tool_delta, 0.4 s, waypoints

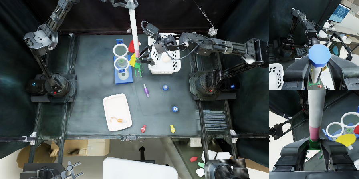R 15 657 346, -81 59 -2, 29 43 85, 20. L -2 460 455, 88 12 -47, -36 -48 -80, 20. Camera 1021, 0 96 29, 100 0 0

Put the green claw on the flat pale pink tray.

R509495497502503499480 L500500497502491502480
